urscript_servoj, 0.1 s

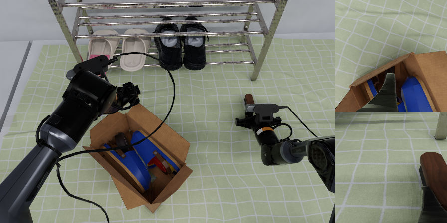R joints 8 122 -45 9 -51 -2, 485 -257 35, 92 1 -38, 1 -100 0, 24. L joints -29 91 -89 17 68 -52, 373 175 248, 48 4 -87, 32 -94 14, 77. Camera 6 50 777, 54 -2 -84, -3 -100 0
servoj([0.1450, 2.1261, -0.7910, 0.1580, -0.8968, -0.0351]) # right
rq_move(193) # right
servoj([-0.5052, 1.5822, -1.5604, 0.3024, 1.1828, -0.9040]) # left
rq_move(57) # left

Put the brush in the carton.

servoj([0.1628, 2.0282, -0.7860, 0.1517, -0.7980, -0.0399]) # right
rq_move(255) # right
servoj([-0.4223, 1.6491, -1.6236, 0.2544, 1.1481, -0.7645]) # left
rq_move(35) # left
